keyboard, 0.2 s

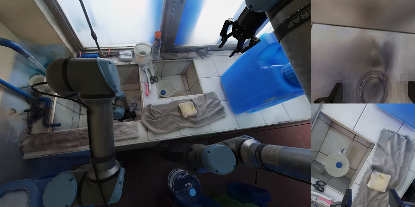R 332 366 407, 0 100 0, 61 0 -79, 55. L -148 1043 257, 12 91 -39, -96 0 -29, 88. Camera 1060, 8 92 38, 100 -8 0

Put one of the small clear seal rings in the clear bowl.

R> x1 L> x40
